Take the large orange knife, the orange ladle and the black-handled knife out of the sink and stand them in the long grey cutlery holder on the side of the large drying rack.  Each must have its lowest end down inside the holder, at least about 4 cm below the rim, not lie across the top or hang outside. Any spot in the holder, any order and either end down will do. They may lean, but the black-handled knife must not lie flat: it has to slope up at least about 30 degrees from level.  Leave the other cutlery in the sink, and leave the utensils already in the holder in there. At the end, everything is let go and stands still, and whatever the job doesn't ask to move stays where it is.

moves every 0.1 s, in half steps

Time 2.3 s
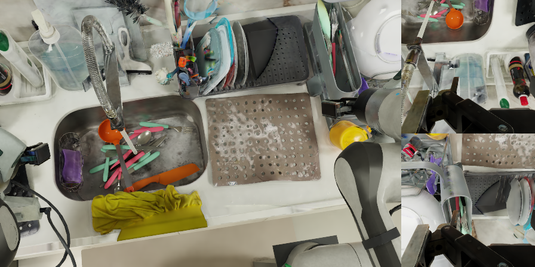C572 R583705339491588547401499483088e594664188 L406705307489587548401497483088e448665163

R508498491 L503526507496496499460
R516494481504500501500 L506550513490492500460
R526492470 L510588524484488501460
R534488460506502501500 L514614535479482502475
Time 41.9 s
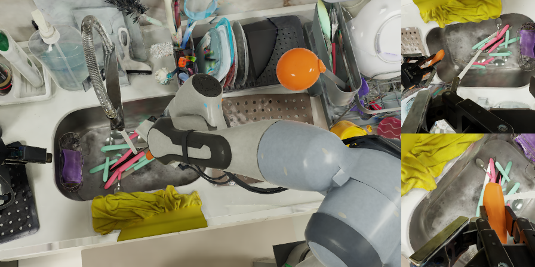C572 R471772328460590485425477563026e564644271 L410717304534593515406534503088e451644193

R543350529504506513490
R543350533505506515490
R542350537505506515490
R541348539505506517490
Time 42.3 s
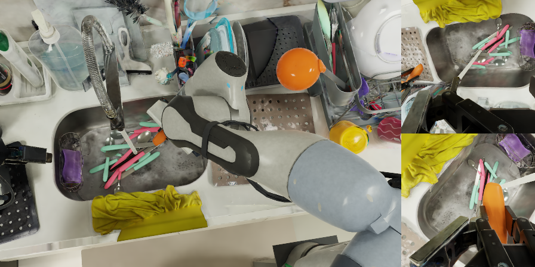C572 R480748333455588488429473564026e572639253 L410717304534593515406534503088e451644193

R537346540506506520490
R534342543506506523490
R532340547505506525490
R533340549505504527490
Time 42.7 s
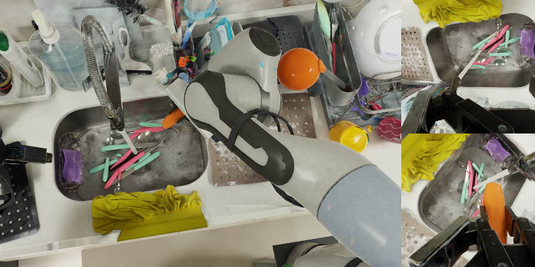C572 R487729337449586491433467566026e576638242 L410717304534593515406534503088e451644193

R537342552507504530490
R540344555506504532490
R546346558506504534490
R552350559505504536490
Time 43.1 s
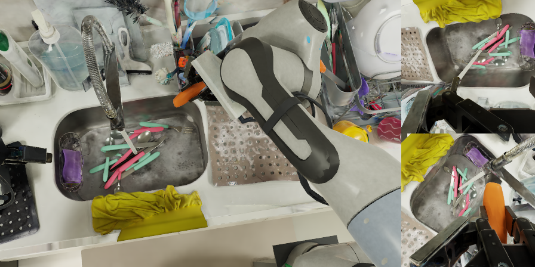C572 R496705343437578495440456567026e580639235 L410717304534593515406534503088e451644193

R557352562503506537490
R567358564502506541490
R575364565502506543490
R587372568501506547490
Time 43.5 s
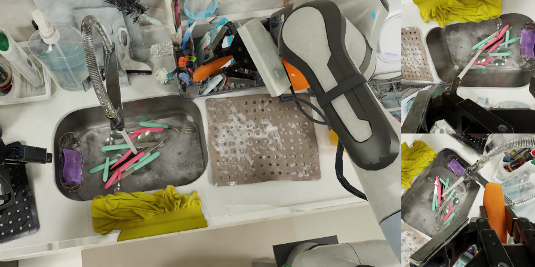C572 R508686349424565497451446568026e583639233 L410717304534593515406534503088e451644193

R595378569499506549490
R603388569496508550490
R609396570492510551490
R599416568491510549490
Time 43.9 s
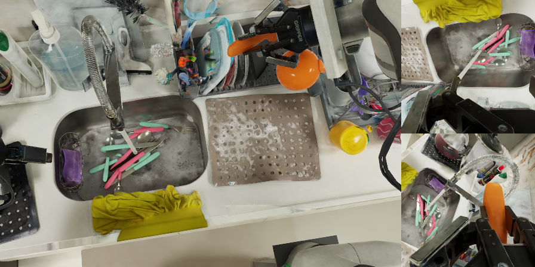C572 R523671353412548498466439571026e586639234 L410717304534593515406534503088e451644193

R591434568489510545490
R579450566489508539490
R577458564485508536490
R580462562483508535490
